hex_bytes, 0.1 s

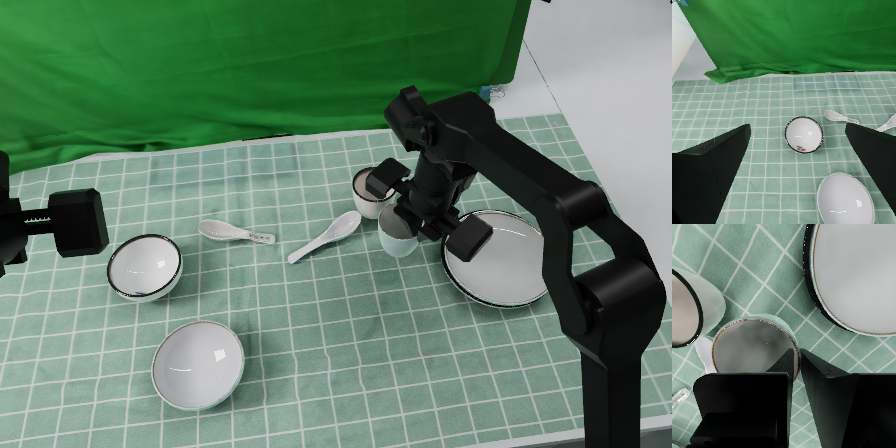R 126 670 444, -3 100 3, 73 4 -68, 4. L -325 463 332, -10 66 74, 99 0 13, 86. Camera 758, 0 82 57, 100 0 0

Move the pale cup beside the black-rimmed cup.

7F6806848800800800FFF800800800800800800000
